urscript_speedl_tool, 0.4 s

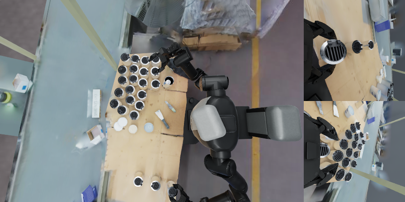R -9 1135 415, -73 60 -33, -41 0 91, 92. L 159 1315 -590, -64 70 30, 41 0 91, 82. Camera 1425, 0 99 12, 100 0 0

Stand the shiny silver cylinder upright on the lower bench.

speedl(in_tool([0.000, 0.000, 0.000, 0.00, 0.00, 0.00]), a=5) # right
rq_move(0) # right
speedl(in_tool([-0.020, -0.054, 0.081, 0.00, 0.00, 0.00]), a=5) # left
rq_move(67) # left
